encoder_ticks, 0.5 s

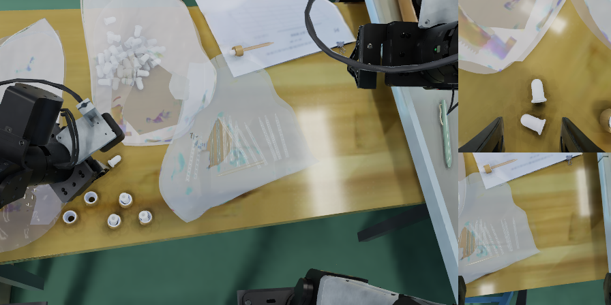R joints -13 78 98 -84 -5 -12, 278 -299 314, 46 -1 -89, 1 -100 2, 98. L joints -25 78 31 -11 16 24, 252 83 49, 35 -46 -82, -81 -59 -1, 41. Camera -1 -6 719, 36 -18 -91, -7 -98 17
1903,2935,3168,1096,1993,1910,98,1762,2930,2397,1918,2226,2325,41

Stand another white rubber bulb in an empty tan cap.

1903,2935,3168,1096,1993,1910,98,1768,2946,2415,1914,2260,2369,42
